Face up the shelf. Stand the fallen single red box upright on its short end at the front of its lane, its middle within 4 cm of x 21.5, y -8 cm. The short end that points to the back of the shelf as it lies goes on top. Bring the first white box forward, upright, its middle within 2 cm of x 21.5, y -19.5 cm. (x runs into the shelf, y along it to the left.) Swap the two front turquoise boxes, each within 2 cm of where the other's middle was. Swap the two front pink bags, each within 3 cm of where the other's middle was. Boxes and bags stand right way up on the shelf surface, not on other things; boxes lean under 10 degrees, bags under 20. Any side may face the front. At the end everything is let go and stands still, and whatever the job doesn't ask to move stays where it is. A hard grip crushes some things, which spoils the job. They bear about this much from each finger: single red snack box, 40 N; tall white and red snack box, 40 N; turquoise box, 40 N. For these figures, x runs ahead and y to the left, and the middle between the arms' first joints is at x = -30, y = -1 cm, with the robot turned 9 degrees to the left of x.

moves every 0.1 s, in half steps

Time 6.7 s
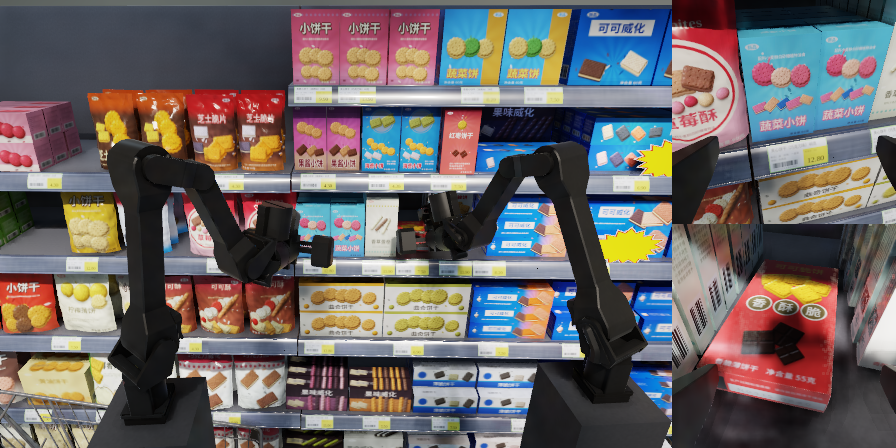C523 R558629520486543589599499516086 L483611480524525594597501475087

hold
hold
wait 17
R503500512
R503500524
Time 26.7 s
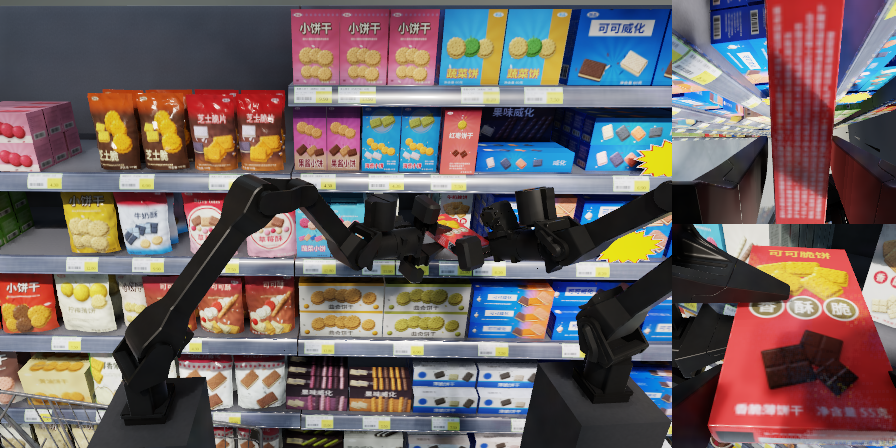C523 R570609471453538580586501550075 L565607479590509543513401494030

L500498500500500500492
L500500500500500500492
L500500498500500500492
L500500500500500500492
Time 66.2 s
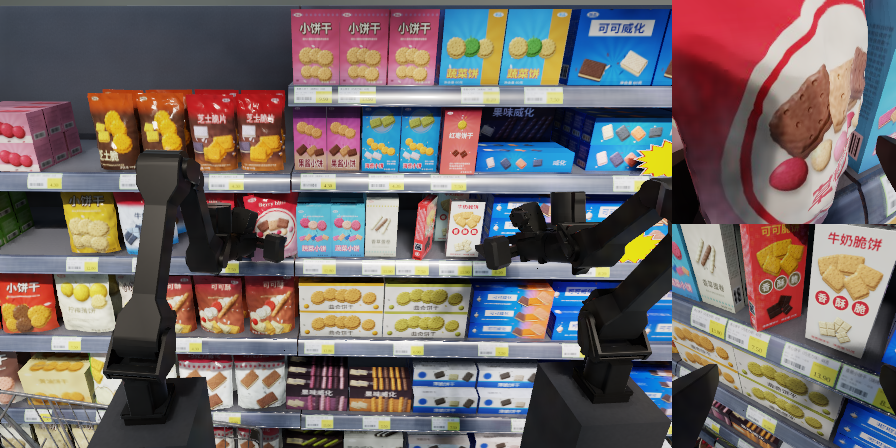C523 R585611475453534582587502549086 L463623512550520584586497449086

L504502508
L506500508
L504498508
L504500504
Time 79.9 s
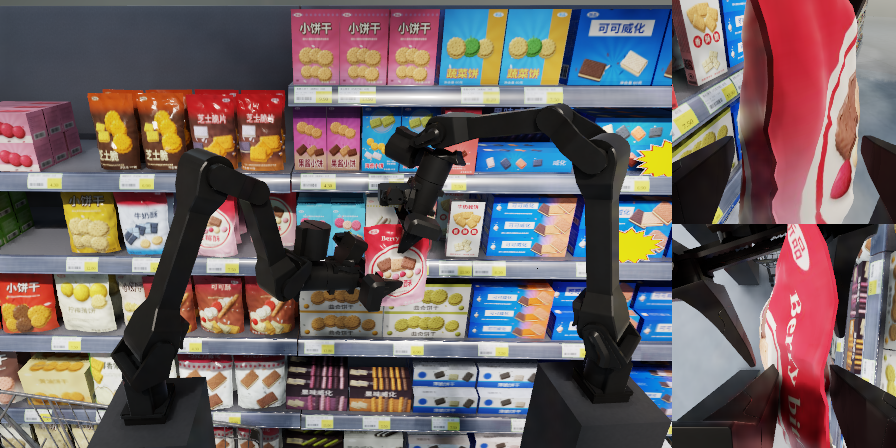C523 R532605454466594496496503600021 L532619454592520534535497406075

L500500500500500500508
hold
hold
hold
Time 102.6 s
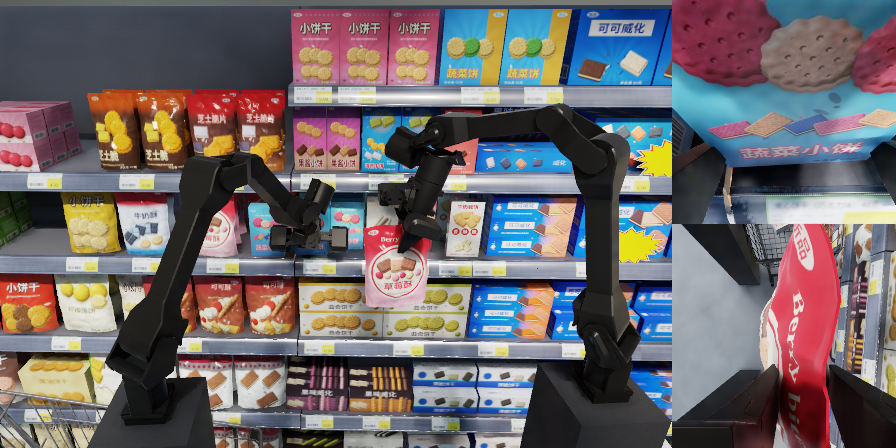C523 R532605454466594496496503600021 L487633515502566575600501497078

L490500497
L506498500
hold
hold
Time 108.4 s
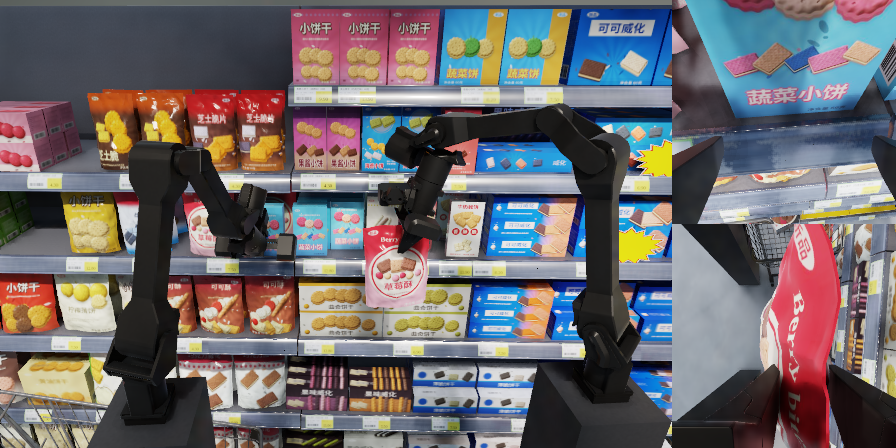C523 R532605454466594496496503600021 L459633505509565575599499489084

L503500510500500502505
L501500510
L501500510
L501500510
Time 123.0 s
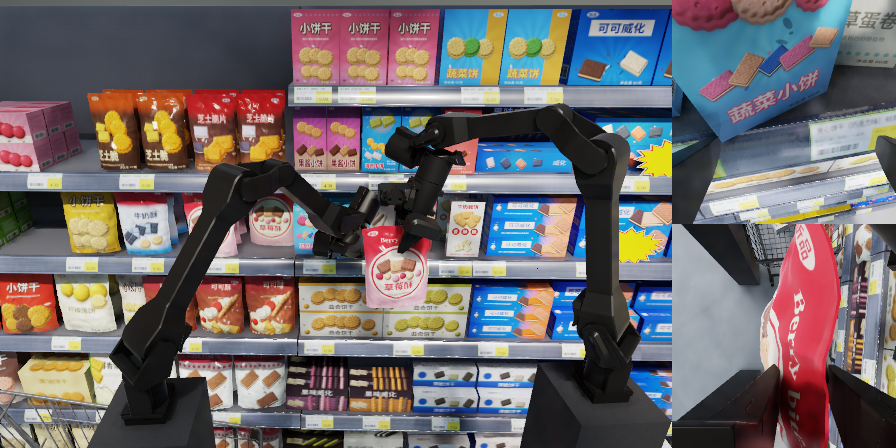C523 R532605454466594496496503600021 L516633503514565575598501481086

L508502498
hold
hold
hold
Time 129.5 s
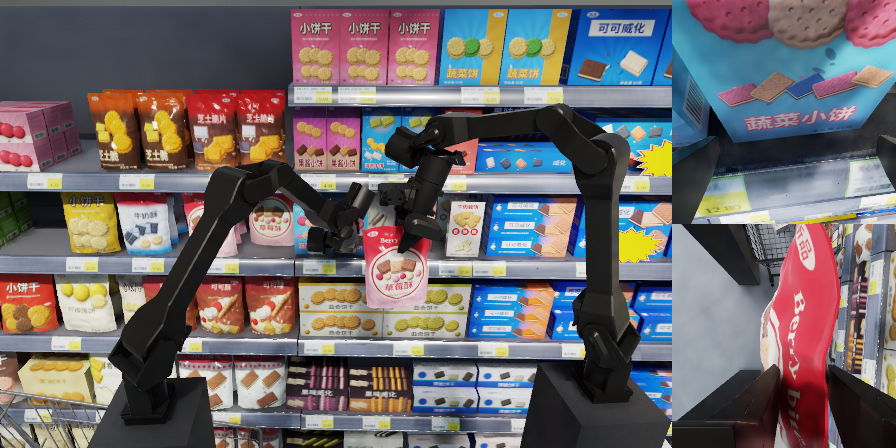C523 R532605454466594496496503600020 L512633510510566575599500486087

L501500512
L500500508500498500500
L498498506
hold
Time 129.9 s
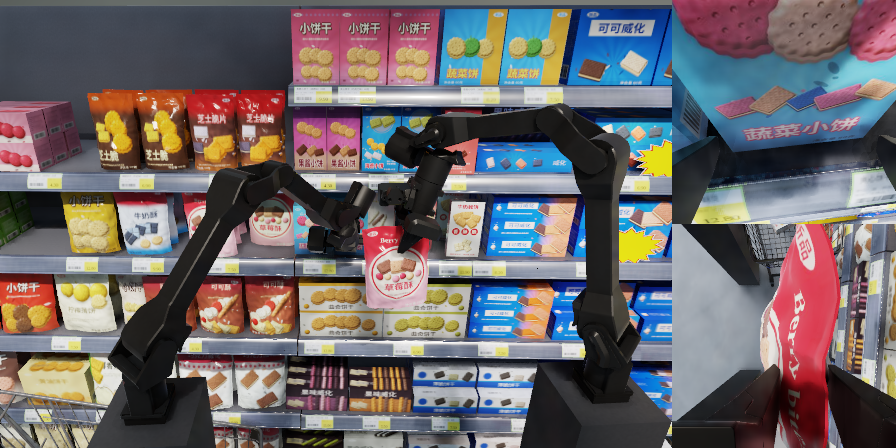C523 R532605454466594496496503600020 L512633512510566575599501487087

L502502502
L504500502
L504500506
L504500508
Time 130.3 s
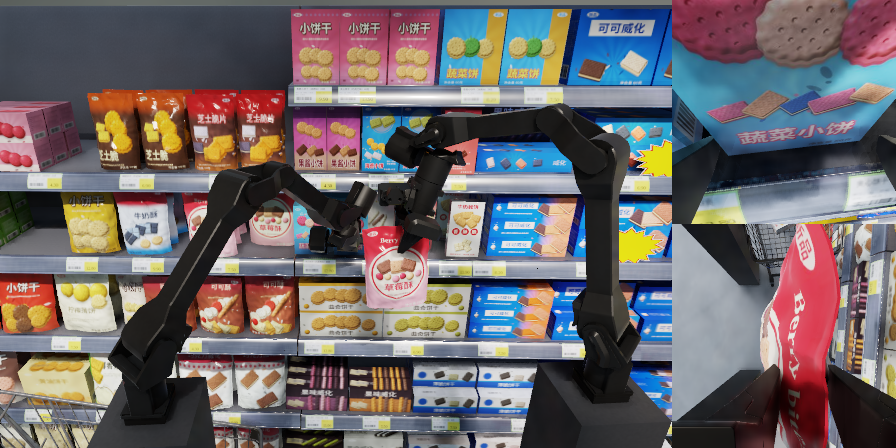C523 R532605454466594496496503600020 L513633513510566575599501486087

L502498506
L500498506
L500500508
L499500510
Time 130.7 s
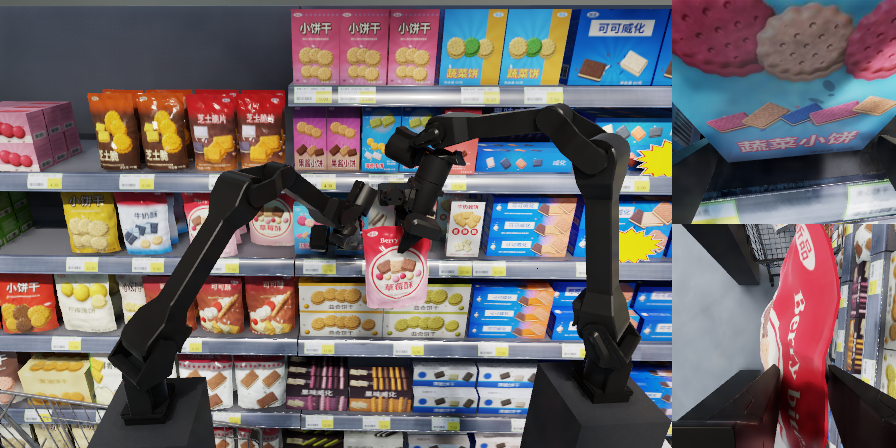C523 R532605454466594496496503600020 L513633514509566575599501487087

L499500510
L501500510502498500500
L502500508
L500500506
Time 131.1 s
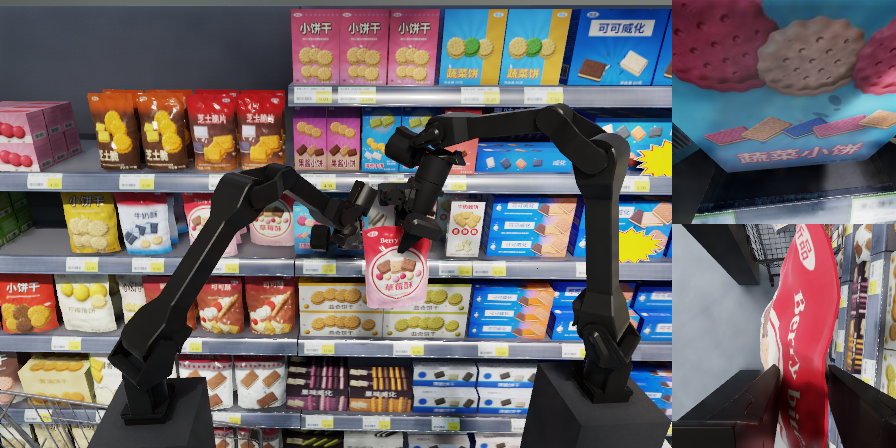C523 R532605454466594496496503600020 L513634516509565575599501488087

hold
hold
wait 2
L498500500500500500494
L498502500498500500494
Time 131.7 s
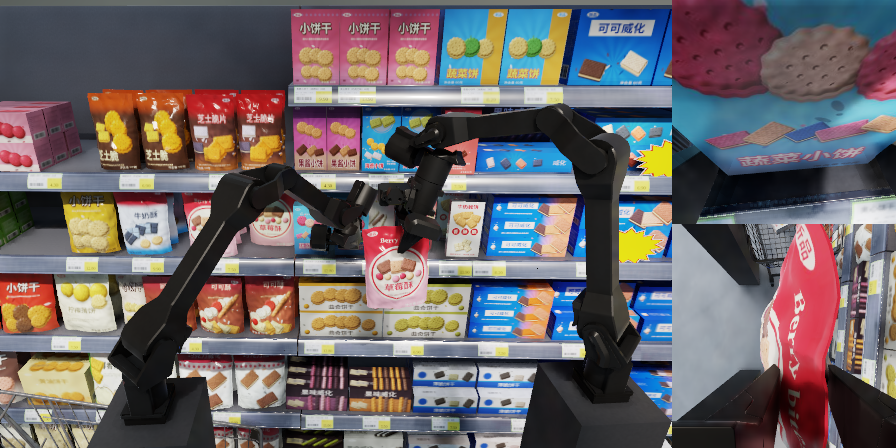C523 R532605454466594496496503600020 L513633516509565575599501488082

L500500498498500500493
L500500500500500500495
hold
hold
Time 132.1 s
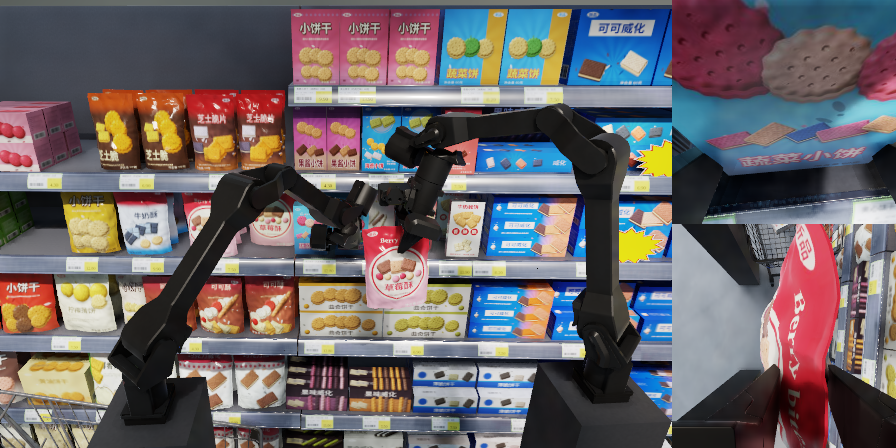C523 R532605454466594496496503600020 L513633516509565575599501488078

hold
hold
L498498498
L500498494
L498498492
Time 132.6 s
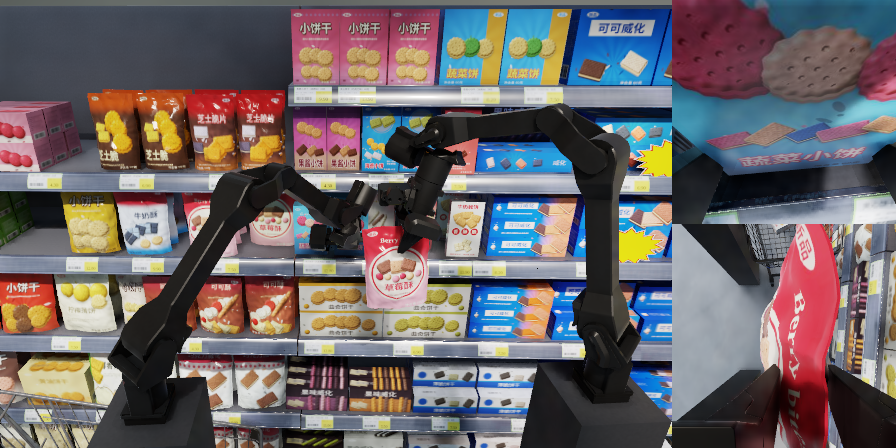C523 R532605454466594496496503600020 L513633515509566575599501488078

L499496490
L498494492
L500494494
L500496496
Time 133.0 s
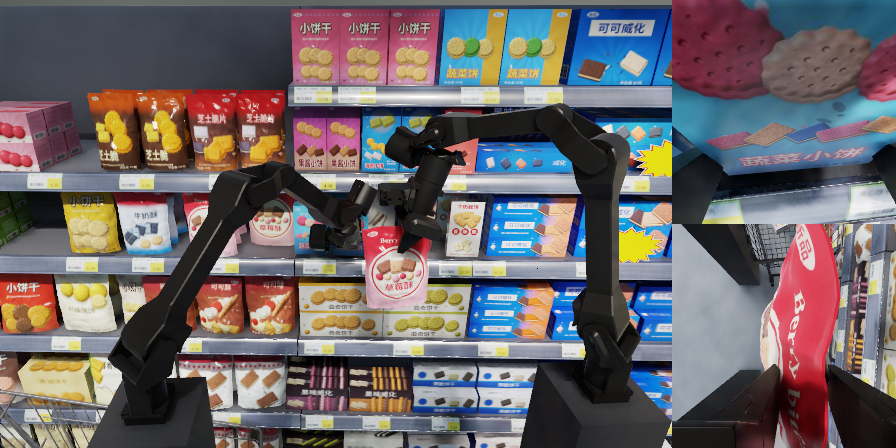C523 R532605454466594496496503600020 L512633514509566575599501487078

hold
hold
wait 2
L501498484500504500500
L503494450500508500500
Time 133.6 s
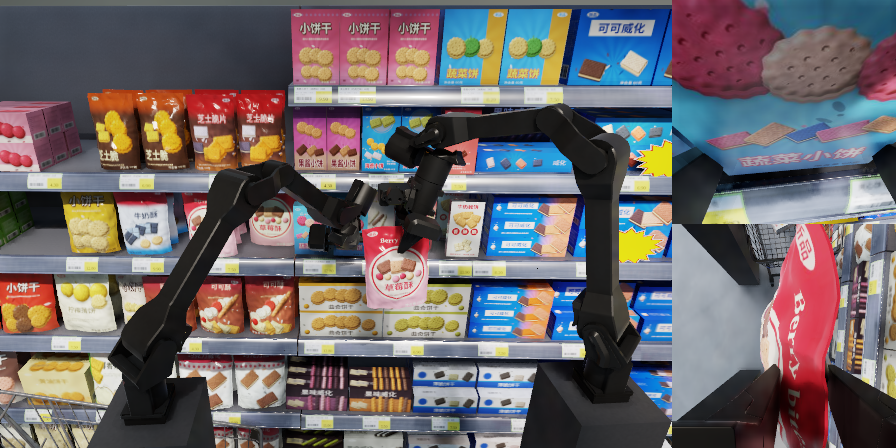C523 R532605454466594496496503600020 L512632511509566575599501487078

L502496420500512500500
L500500428500510500500
L500500466
L500498492
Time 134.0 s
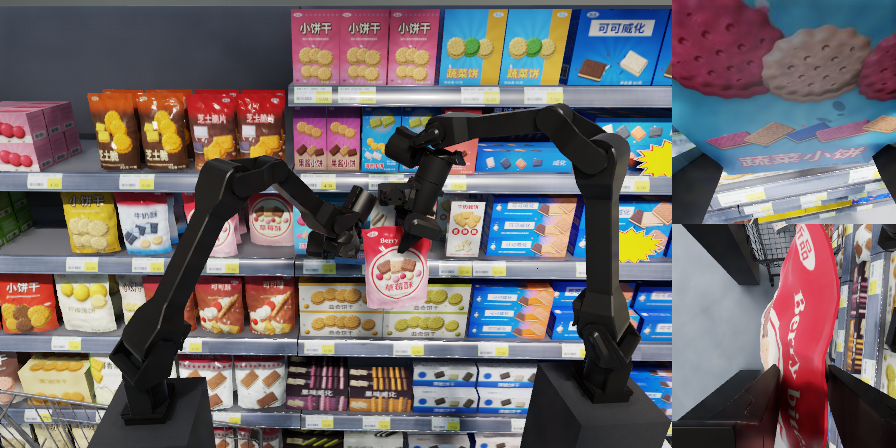C523 R532605454466594496496503600020 L513632500514565574598501481078

hold
hold
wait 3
L486500505
L445500517498498500500
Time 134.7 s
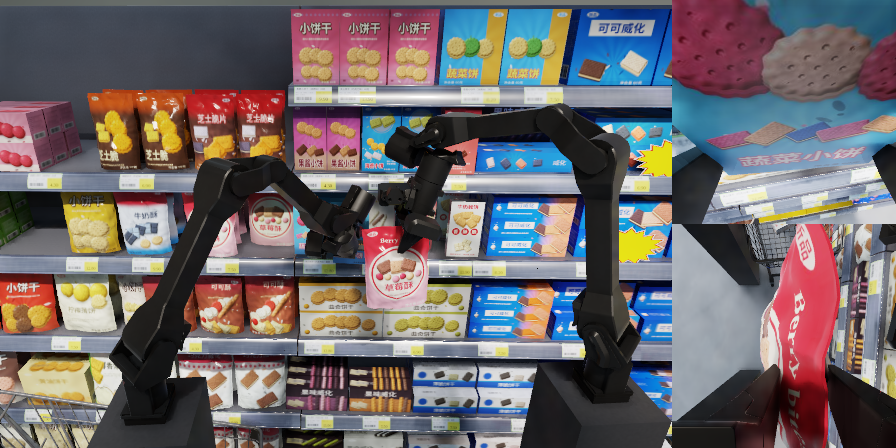C523 R532605454466594496496503600020 L510631501514566574598501481078

L391500526498494500500
L347502524498492500500
L329500515500492500500
L330502499500494500500
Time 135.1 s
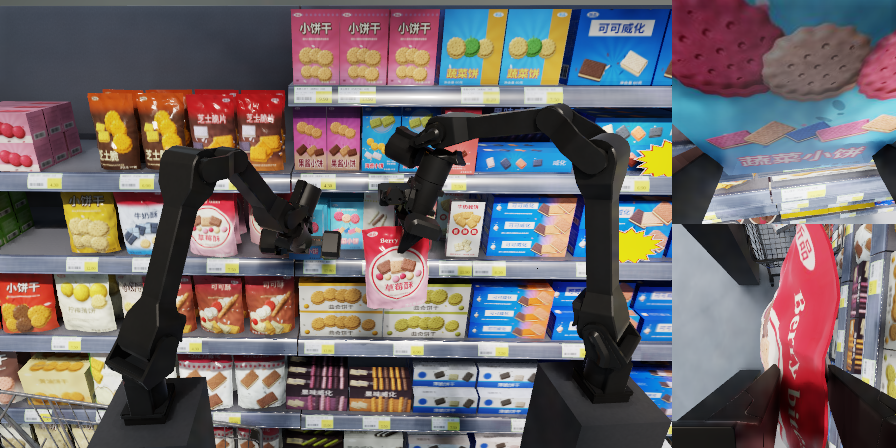C523 R532605454466594496496503600020 L480631505510566574599500487078

L345502484502494500500
L381502478
L427502482
L474502491
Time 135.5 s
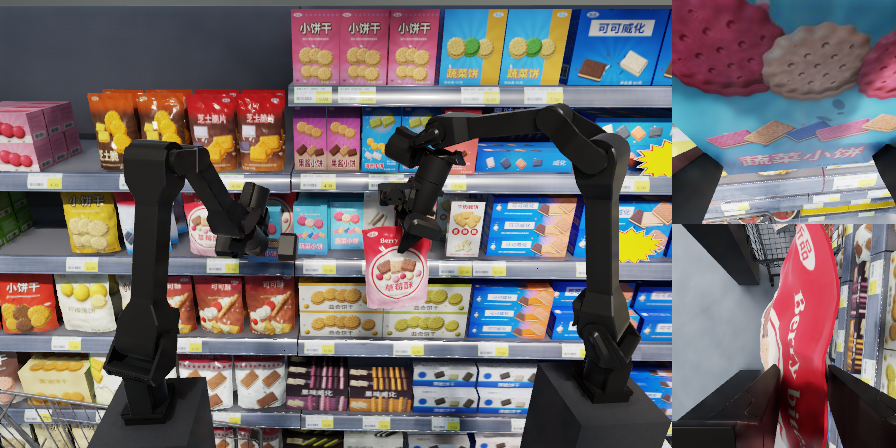C523 R532605454466594496496503600020 L459631502508566575599500489078

L496498498
L502496502
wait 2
L503500518
L503504556
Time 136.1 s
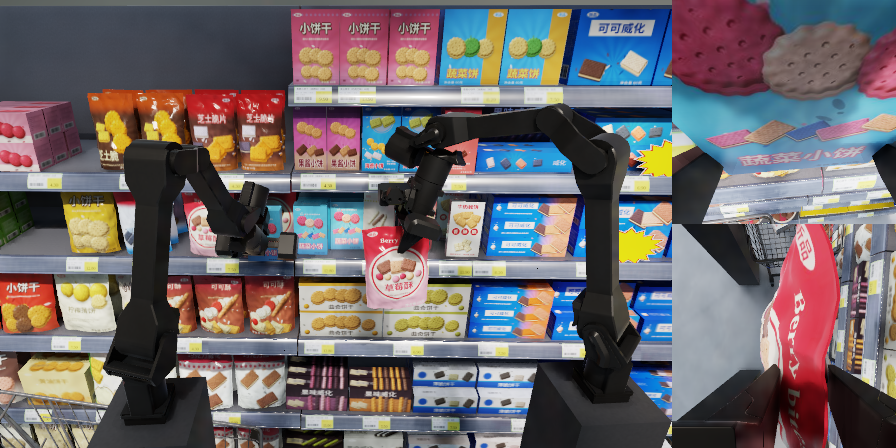C523 R532605454466594496496503600020 L460631504509565575599499489078

L500508584
L498512570
L500508534
L500504508
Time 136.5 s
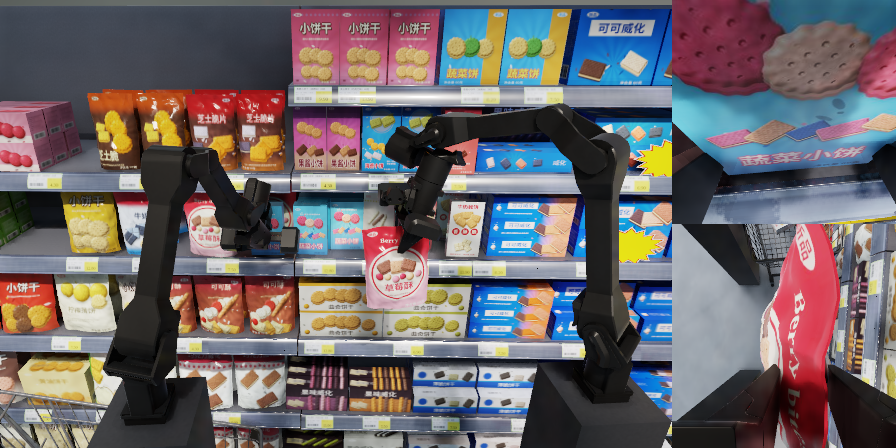C523 R532605454466594496496503600020 L460633515509565575599499489078

hold
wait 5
L502502500500498500509
L502506498500498500509
L500502500500500500505
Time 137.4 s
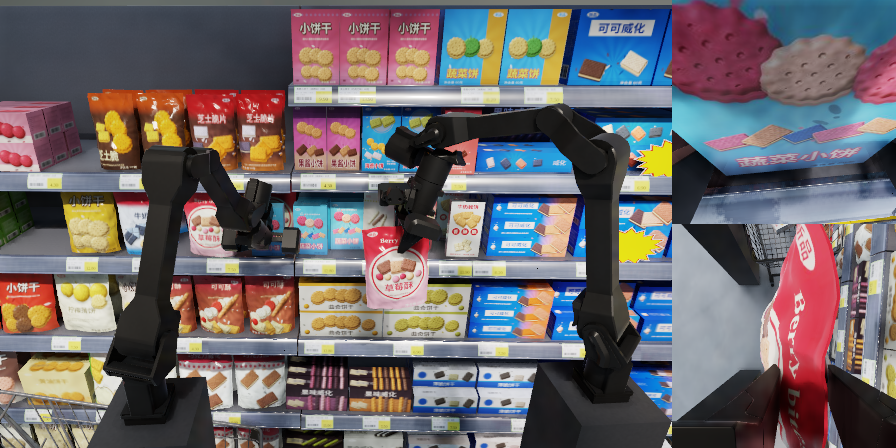C523 R532605454466594496496503600020 L460633515509565575599499489087

hold
hold
hold
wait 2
L499500484
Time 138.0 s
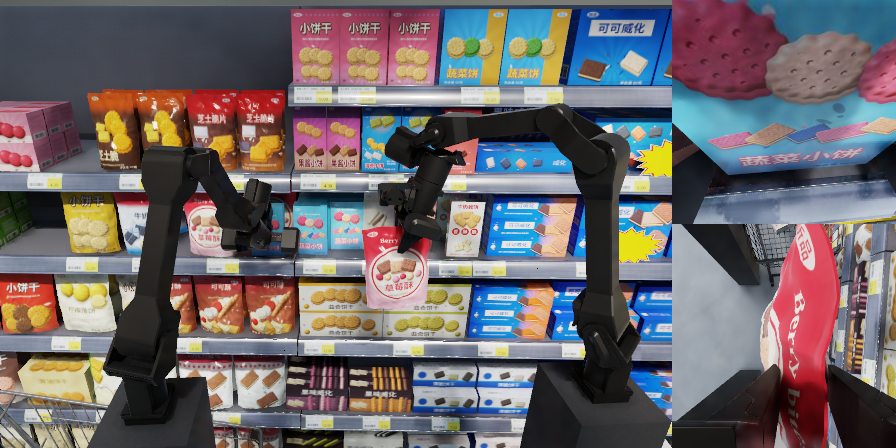C523 R532605454466594496496503600020 L460633515509566575599499489086

L496502454
L495502446
L497500472
L498500492
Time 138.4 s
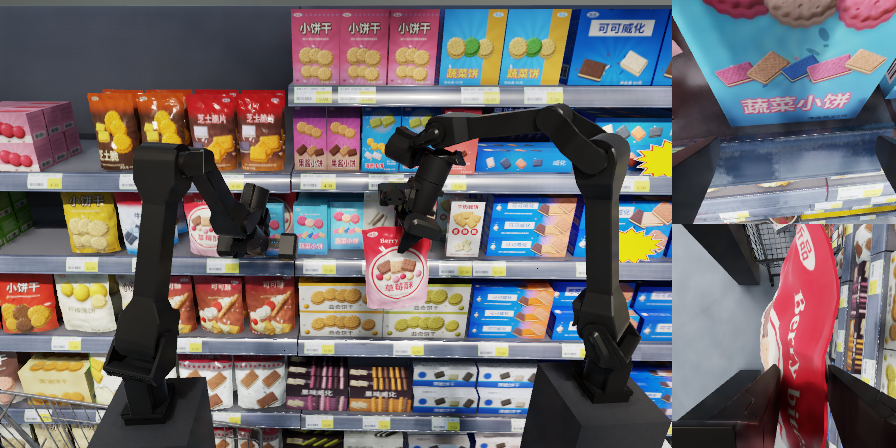C523 R532605454466594496496503600020 L459634507509566575599500489086

hold
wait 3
L520498503504500500500
L578494504508504500500
L642490501514508499500
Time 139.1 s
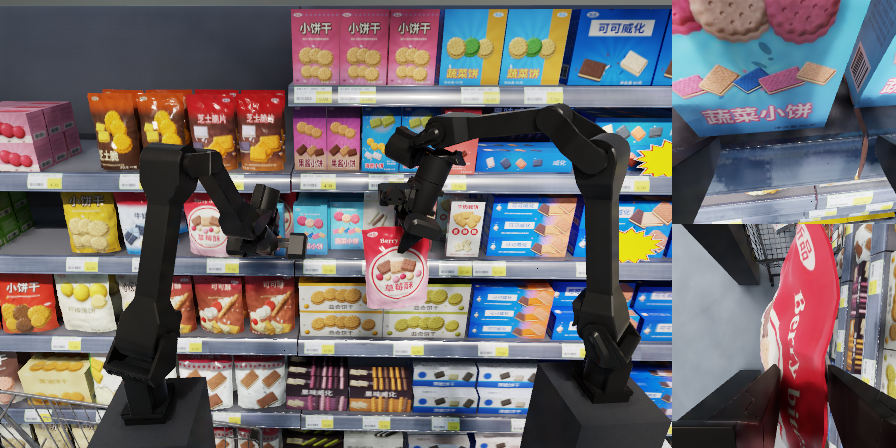C523 R532605454466594496496503600020 L469633508510563577599500487086

L676490487518512499500
L667490475518510497500
L615494476512506495500
L549498487506502498500
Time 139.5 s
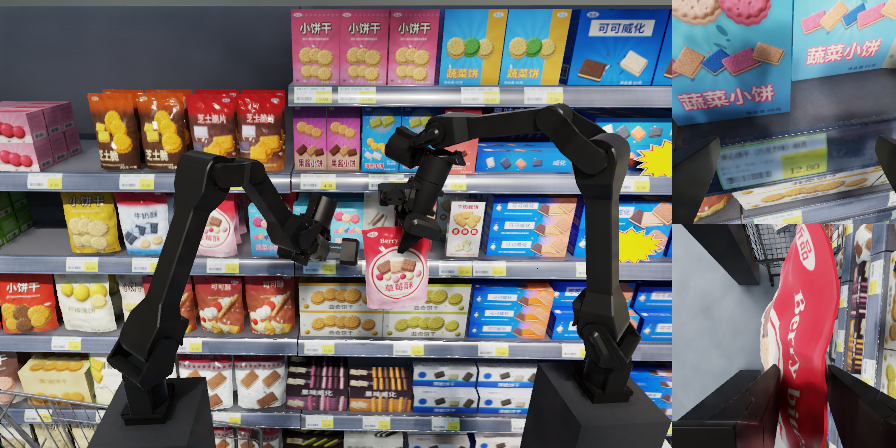C523 R532605454466594496496503600020 L497631504516554582598500481086

L506500500
hold
hold
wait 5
L518498507502502500500
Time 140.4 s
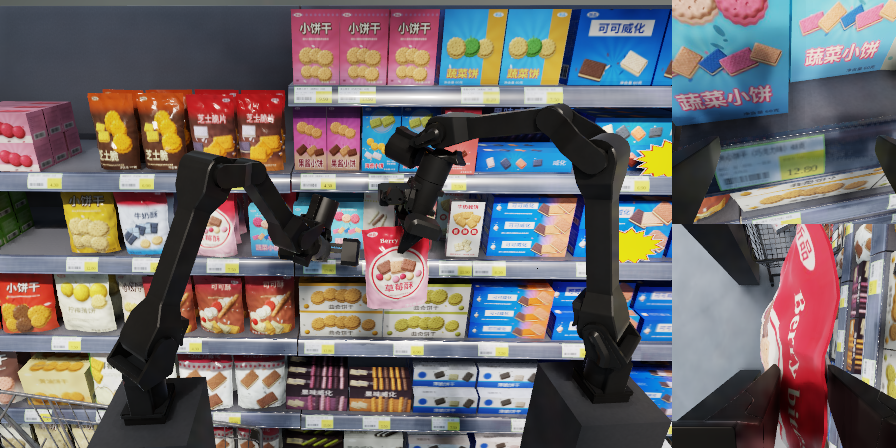C523 R532605454466594496496503600020 L497631504516554583598500481086

L563492519508508498500
L616488528514514497500
L644486527518516495500
L635488517518516495500
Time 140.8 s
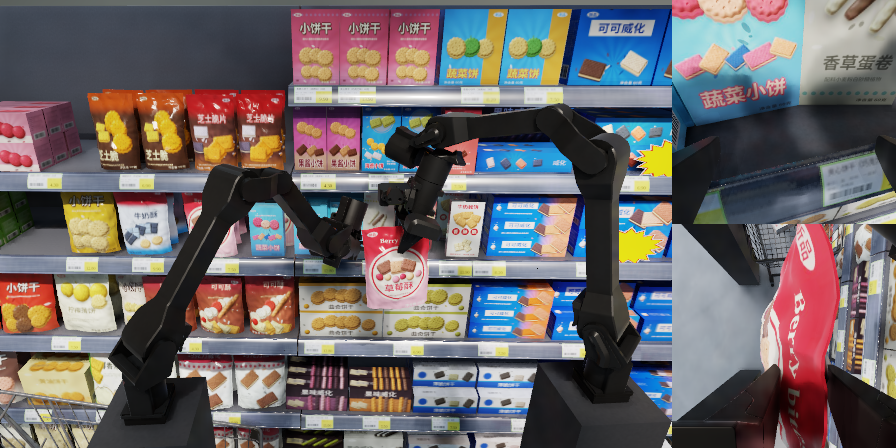C523 R532605454466594496496503600020 L519630508525546585596501472086

L594494507512510495500
L540498504506504498500
L508498502
hold
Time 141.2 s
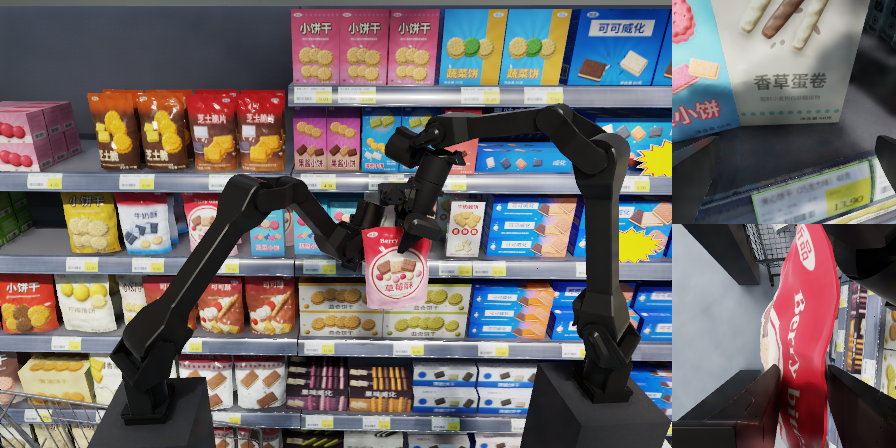C523 R532605454466594496496503600020 L528630509528542586595501469086

hold
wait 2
L500500508
L505498514
L505500518500498500500
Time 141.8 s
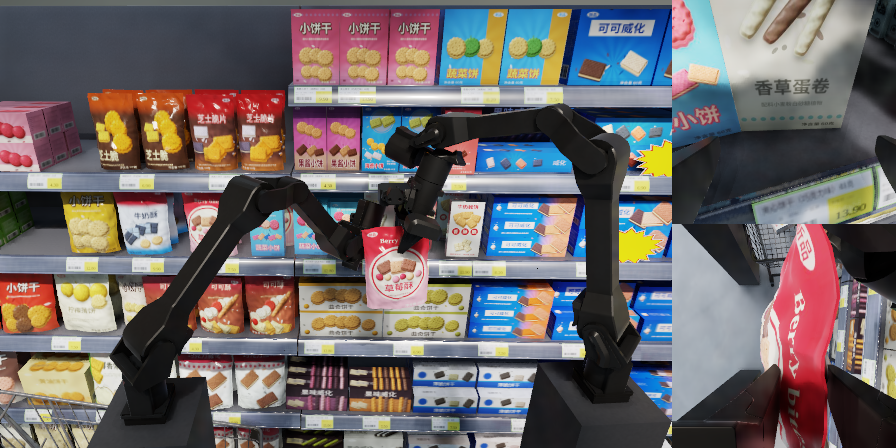C523 R532605454466594496496503600020 L528630510528542586595501469086

L505500516
L503500514
L503500510498498500500
L503500510
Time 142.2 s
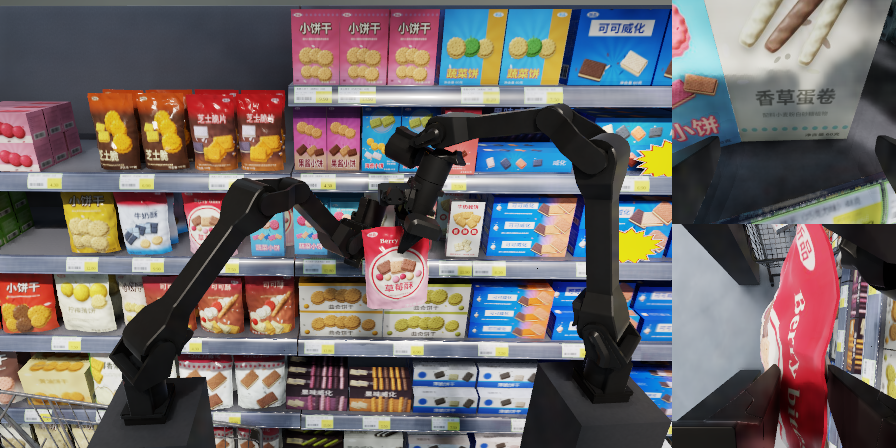C523 R532605454466594496496503600020 L528630513527542587595501470086

L502502508
L502500508
L505498510
L503500510
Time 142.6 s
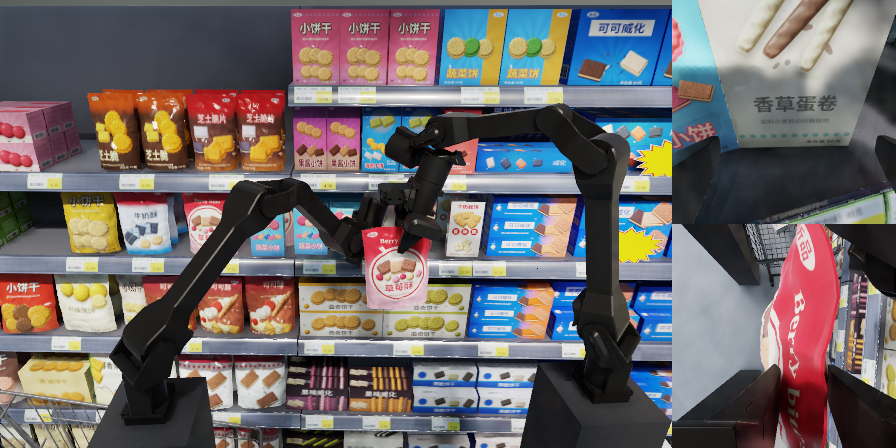C523 R532605454466594496496503600020 L529630515526543586596501471086

L503500510500498502500
L503500510
L505498510
L502500508
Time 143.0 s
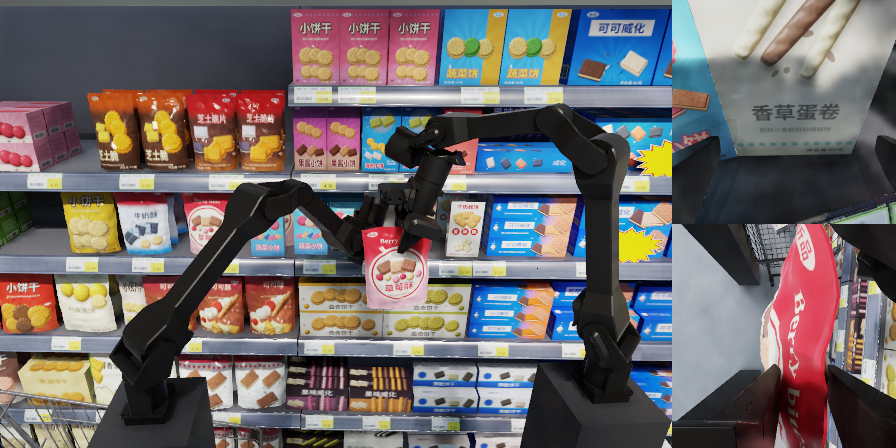C523 R532605454466594496496503600020 L530630517525543587596501472086

L503498510498498500500
L503502510
L502502506
hold
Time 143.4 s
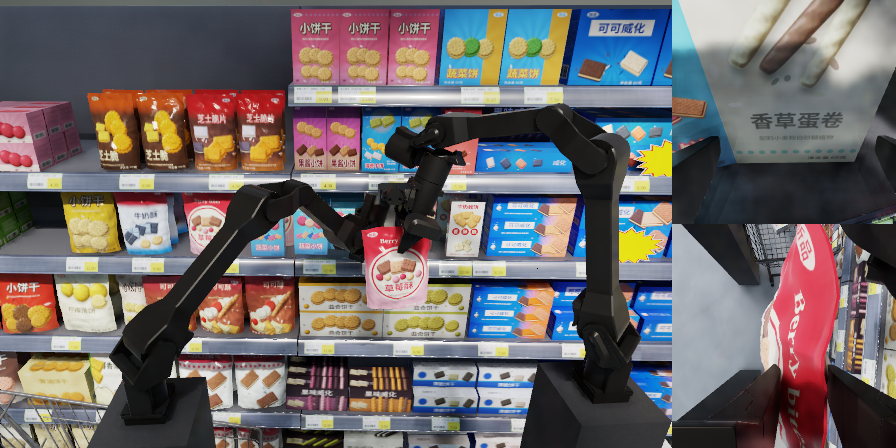C523 R532605454466594496496503600020 L530631518524544586596501472086

hold
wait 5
L502500504
L502500506
L502500506
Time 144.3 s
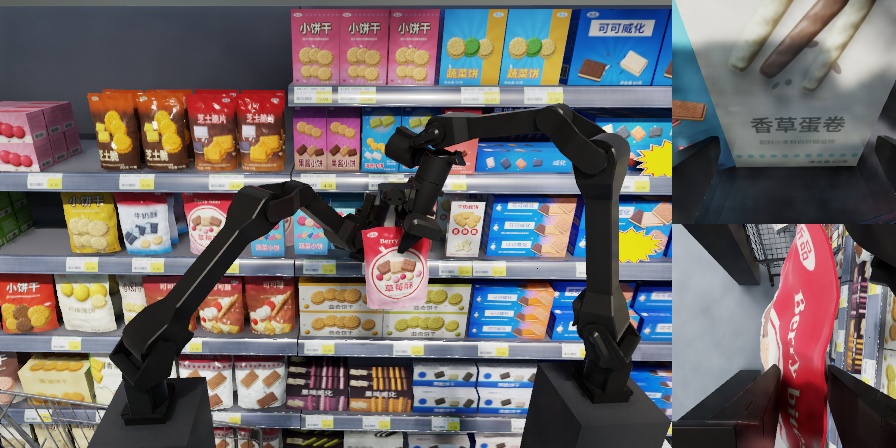C523 R532605454466594496496503600020 L530631519524544586596501472086

L502498506
L502498508
L502500506
L500498504
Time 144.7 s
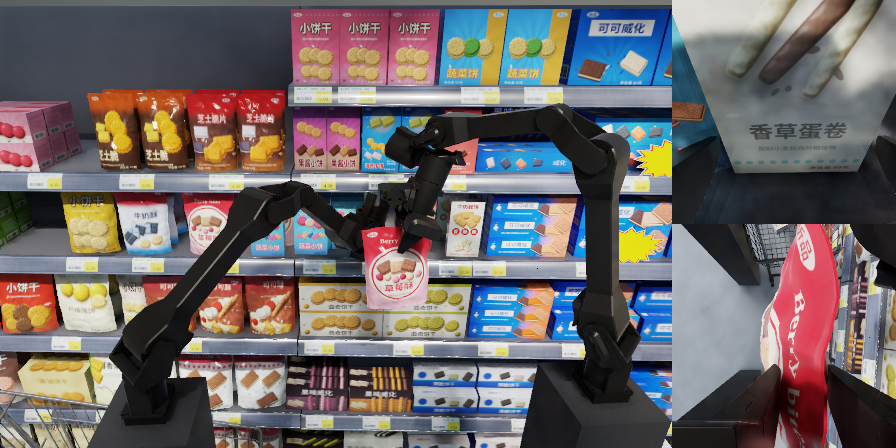C523 R532605454466594496496503600020 L531631520525544586596501472086

hold
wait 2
L500498506
L502500506
L500500506
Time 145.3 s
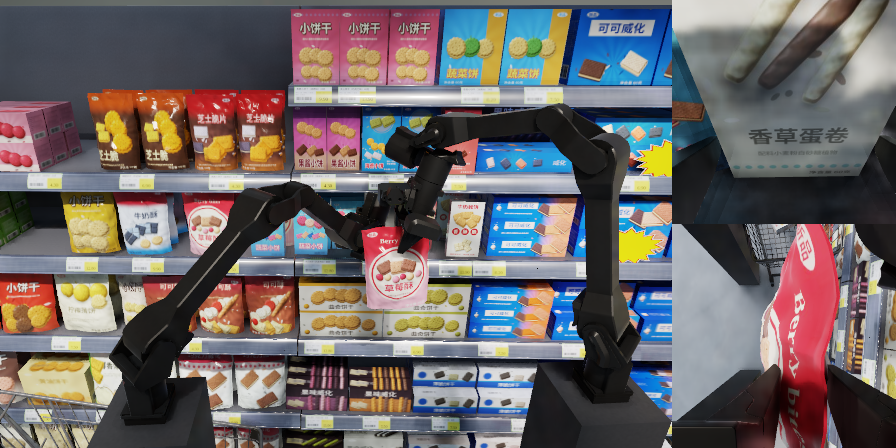C523 R532605454466594496496503600020 L531631521525544586596501472086

hold
hold
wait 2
L498500500500500500495
L500500500500500500495
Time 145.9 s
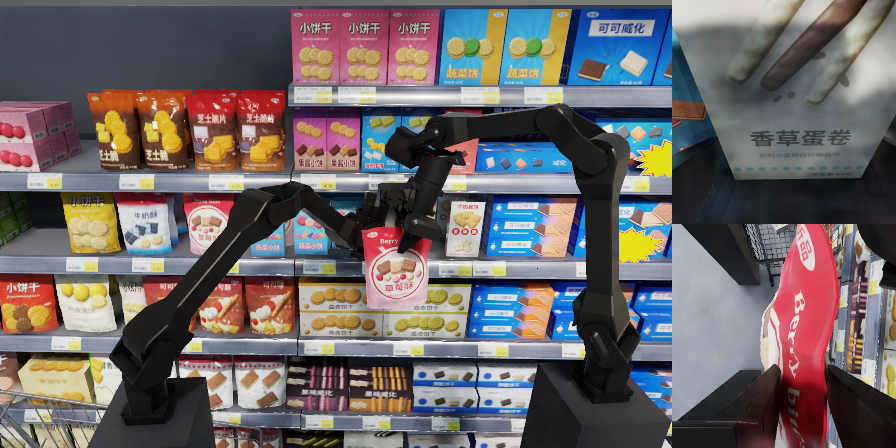C523 R532605454466594496496503600020 L531631521525544586596501472081

L500500500500500500492
L502498500500500500494
L500498500500500500495
L500498500
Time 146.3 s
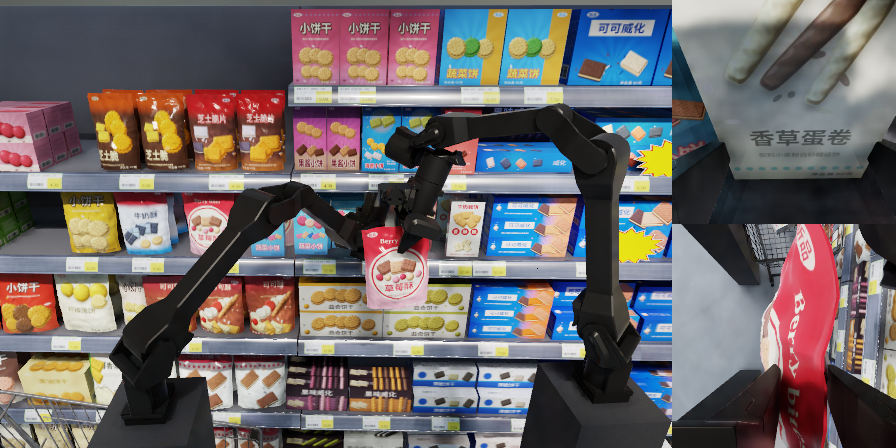C523 R532605454466594496496503600020 L531631521525544586596501472073

hold
hold
L500500496
L498498494
L497496490
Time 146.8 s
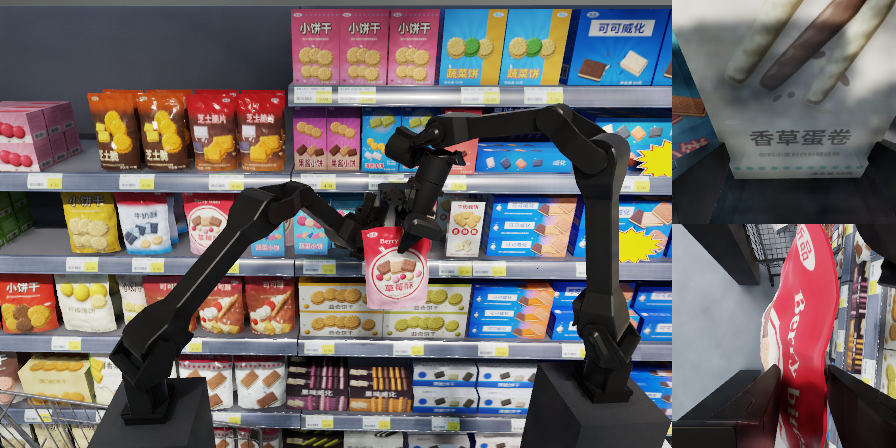C523 R532605454466594496496503600020 L531631521525544586596501472073

L500496492
L500496492
L498494498
hold
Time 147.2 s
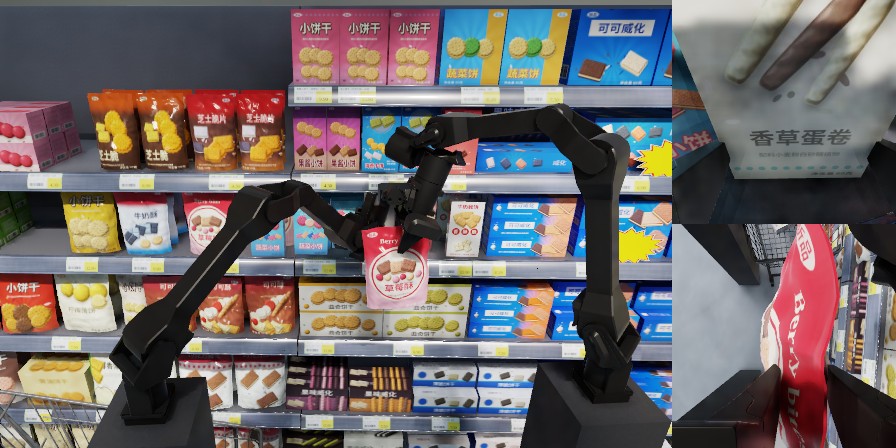C523 R532605454466594496496503600020 L530631519525545586596501472073

hold
L502496500
hold
hold
L500496500
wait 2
L502500494
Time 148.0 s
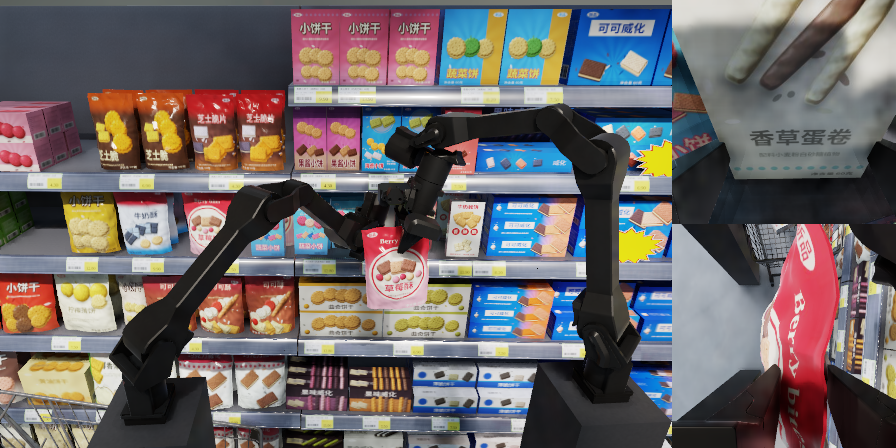C523 R532605454466594496496503600020 L530630519525544586596501472073

L503500490500502500500
L503502490
L503502490
L501504490
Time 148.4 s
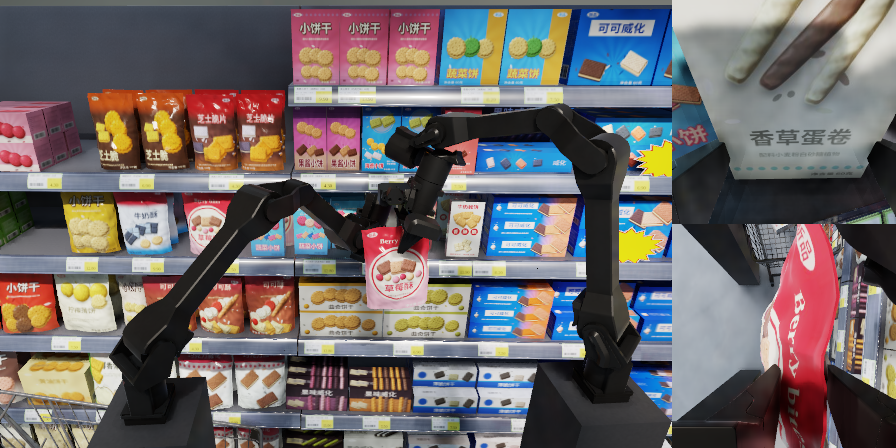C523 R532605454466594496496503600020 L531630517525544586596501471073

L503502490500502500500
L504500492
L500502496
hold
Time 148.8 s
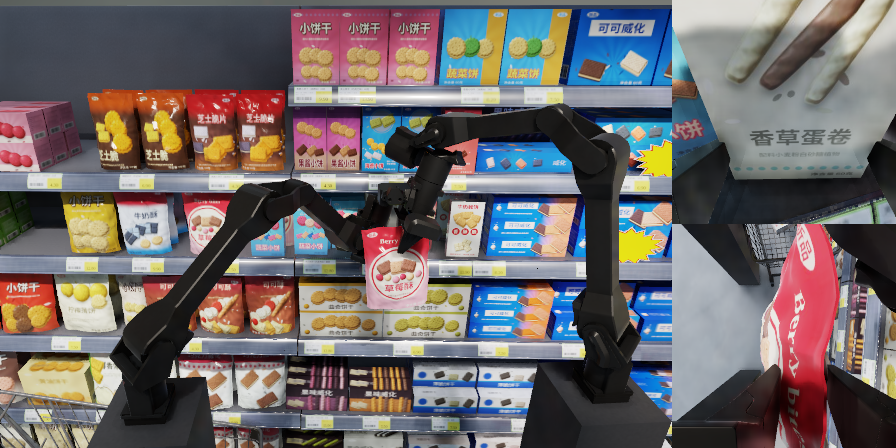C523 R532605454466594496496503600020 L532630516526544586596501471073

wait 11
R506500494
R511500487
R513500485
R511500489
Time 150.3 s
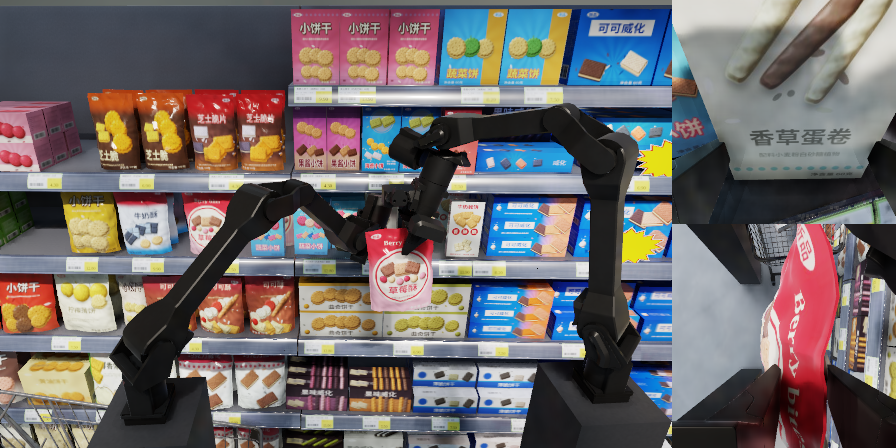C523 R534605452466594496496503600020 L532630516526544586596501471073

R509500489
R509502489
R508502492
R506500494
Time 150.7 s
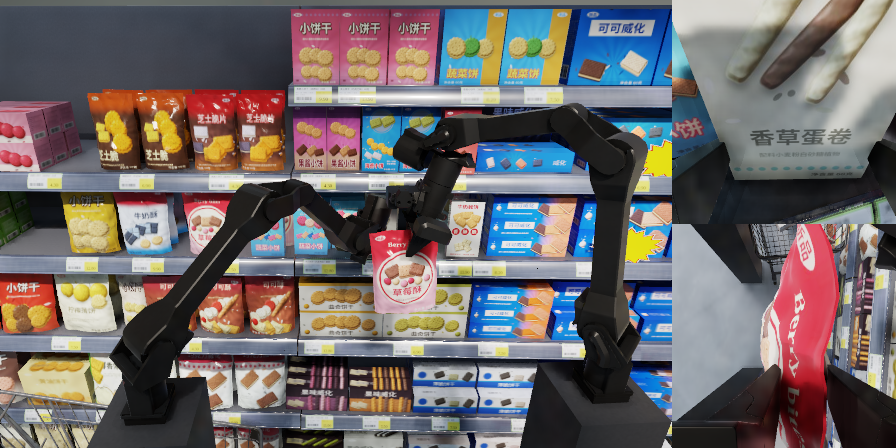C523 R536605450466594496496503600020 L532630516526544586596501471073

R506500494
R506500494
R508502494
R508500494
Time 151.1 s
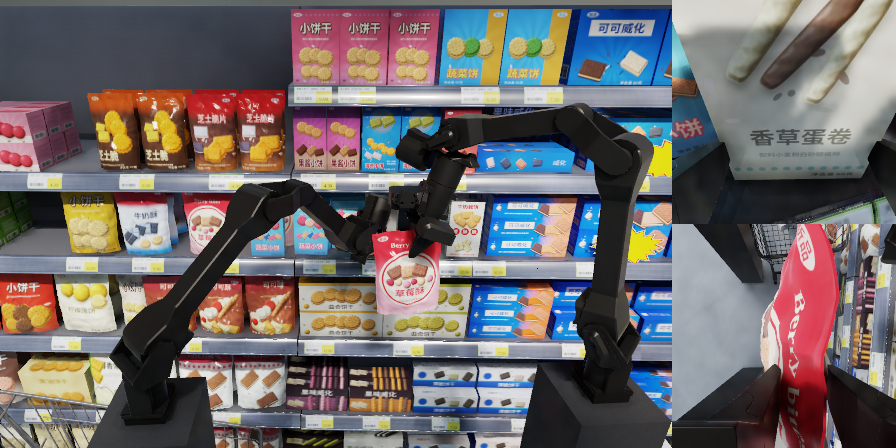C523 R537605449466594496496503600020 L532630516526544586596501471073

R508502494
R508500492
R508502494
R506500494
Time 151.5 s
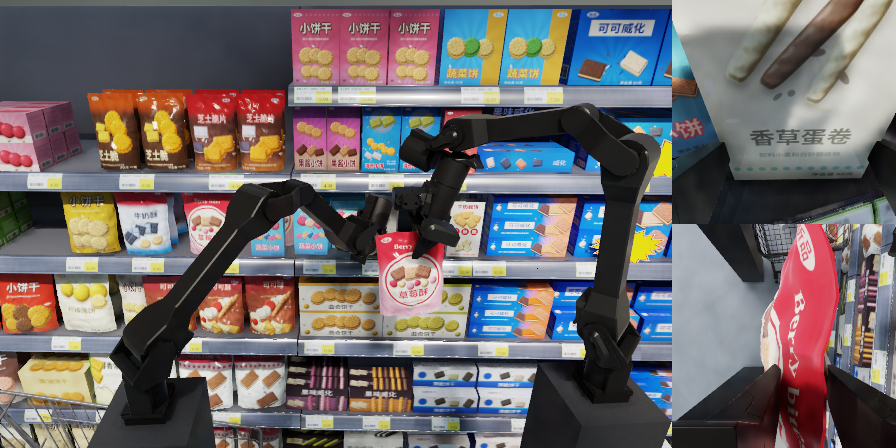C523 R538605448466594496496503600020 L532630516526544586596501471073

R506502494
R506500494
R506502496
R504502498
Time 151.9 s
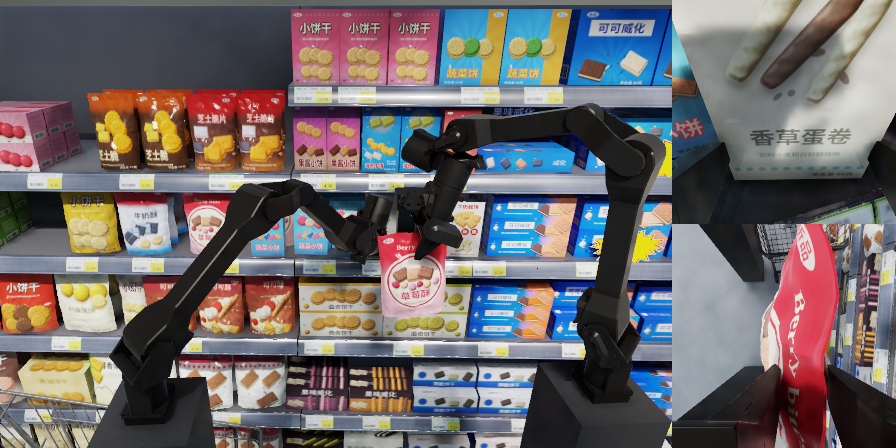C523 R539605447466594496496503600020 L532630516526544586596501471073

hold
hold
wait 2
L502500496500502500500
L504500492
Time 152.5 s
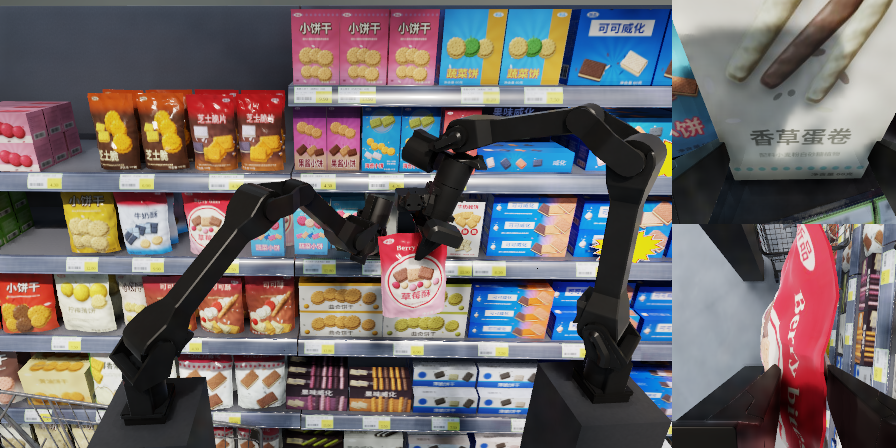C523 R539605446466594496496503600020 L532630515526544586595501470073

L503500490500504500500
L502500494
L500502494
L502502494
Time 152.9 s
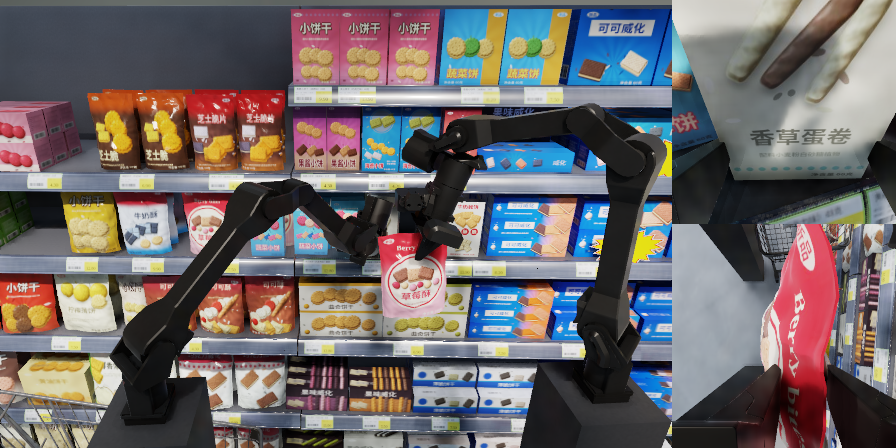C523 R539605446466594496496503600020 L532631514528544585595501469073

L503502490500504500500
L504500494
L504502498
L500504500
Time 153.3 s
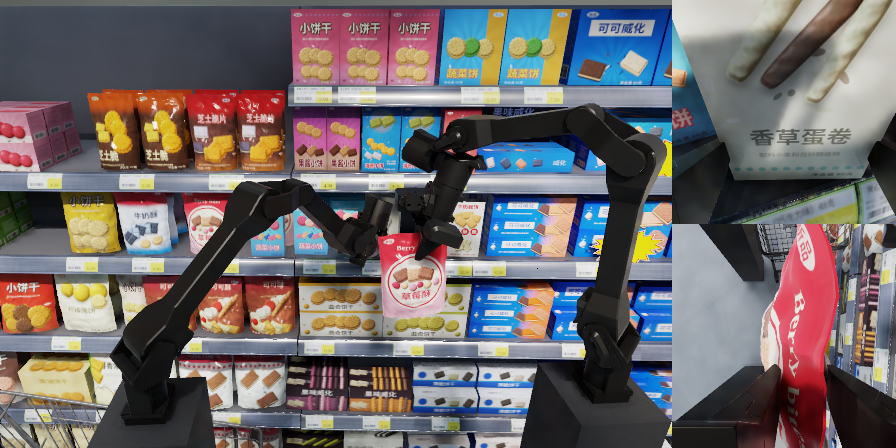C523 R539605446466594496496503600020 L533631513529544585594500467073

hold
hold
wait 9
L500500500500500500514
L500502500500500502514
